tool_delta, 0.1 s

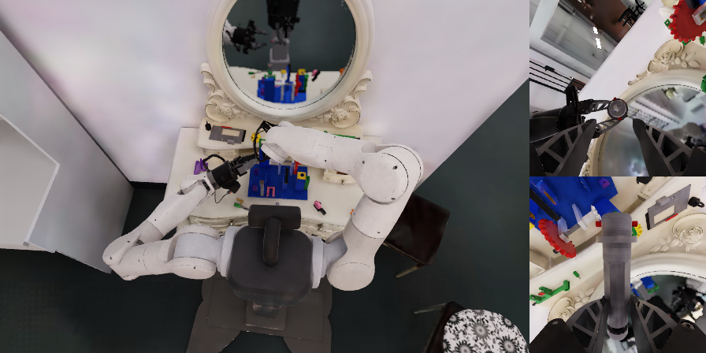R 63 901 652, 3 76 65, -80 -37 47, 20. L -32 954 582, 88 -26 40, -15 64 75, 40. Camera 1242, 1 88 47, 100 -1 0

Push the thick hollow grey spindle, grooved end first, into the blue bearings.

R494499498502498501480 L500501503501499501501
